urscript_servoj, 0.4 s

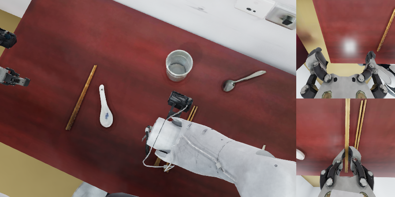R joints 24 -95 -51 -96 104 40 -9, 357 -2 52, 21 0 -98, -1 -100 0, 9. L joints -67 -38 116 -102 -34 -8 -19, 317 527 129, 21 0 -98, 0 -100 0, 120. Camera 217 19 1142, 19 8 -98, 39 -92 0
servoj([0.4148, -1.6652, -0.8916, -1.6671, 1.8104, 0.6905, -0.1608]) # right
rq_move(237) # right
servoj([-1.1648, -0.6630, 2.0240, -1.7762, -0.5902, -0.1431, -0.3243]) # left
rq_move(1) # left

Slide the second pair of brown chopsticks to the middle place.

servoj([0.4048, -1.7125, -0.8582, -1.6184, 1.8423, 0.7222, -0.1621]) # right
rq_move(255) # right
